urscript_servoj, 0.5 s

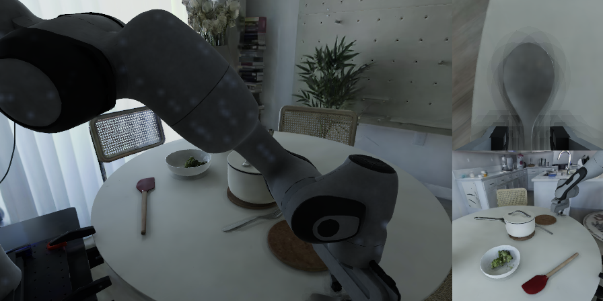R joints -44 59 12 -80 -15 137 -141, 590 -407 17, -1 0 -100, 35 94 -1, 34. Camera 189 -600 484, 51 77 -38, 83 -56 -1
servoj([-0.7642, 1.0239, 0.2051, -1.3946, -0.2670, 2.3867, -2.4592])
rq_move(144)

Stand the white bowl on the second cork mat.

servoj([-0.7684, 0.8885, 0.2269, -1.5708, -0.2575, 2.4250, -2.4234])
